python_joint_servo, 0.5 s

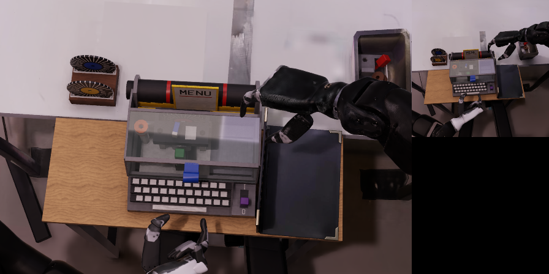R joints -103 -47 109 14 39 -21 15, 471 -118 264, -44 55 -71, 74 67 6, 52, tips -29 85 163, -32 153 177, -34 100 113, -51 109 108, -70 116 101. L joints -64 35 -106 -43 128 -6 -56, 336 11 138, 100 -2 -3, -3 -96 -26, 55, tips -11 98 154, -11 178 147, 8 124 97, 22 122 94, 44 125 93. Camera 157 -28 1267, 28 -1 -96, -2 -100 0
right.servo_j([-1.798, -0.822, 1.894, 0.241, 0.679, -0.361, 0.269])
right.gripper.move(0.052)
right.move_thumb(-0.029, 0.085, 0.163)
right.move_index(-0.032, 0.153, 0.177)
right.move_middle(-0.034, 0.100, 0.113)
right.move_ring(-0.051, 0.109, 0.108)
right.move_little(-0.070, 0.116, 0.101)
left.servo_j([-1.109, 0.604, -1.857, -0.752, 2.234, -0.108, -0.969])
left.gripper.move(0.055)
left.move_thumb(-0.011, 0.098, 0.154)
left.move_index(-0.011, 0.178, 0.147)
left.move_middle(0.008, 0.124, 0.097)
left.move_ring(0.022, 0.122, 0.094)
left.move_little(0.044, 0.125, 0.093)

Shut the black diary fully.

right.servo_j([-1.738, -0.946, 1.799, -0.006, 0.244, -0.342, 0.189])
right.gripper.move(0.059)
right.move_index(-0.032, 0.152, 0.177)
left.gripper.move(0.059)
left.move_thumb(-0.011, 0.099, 0.154)
